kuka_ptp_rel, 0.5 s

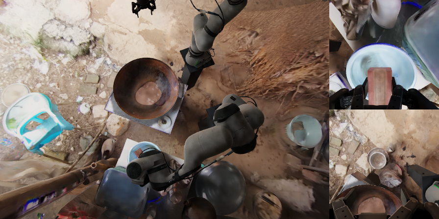R joints -15 -31 -21 -135 -9 106 66, 316 -537 495, 3 2 -100, -99 12 -3, 89. L joints 24 24 -20 -97 12 119 -106, 653 367 343, -1 5 -100, 97 24 0, 47. Camera 493 289 1413, -7 -19 -98, -93 36 0

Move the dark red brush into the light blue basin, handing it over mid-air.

R: PTP_REL {A1 -0.46, A2 0.37, A3 -0.37, A4 0.65, A5 -0.45, A6 -0.13, A7 -0.80}
L: PTP_REL {A1 0.07, A2 0.12, A3 -0.15, A4 0.10, A5 0.18, A6 -0.04, A7 -0.18}
L: GRIP(6.8)
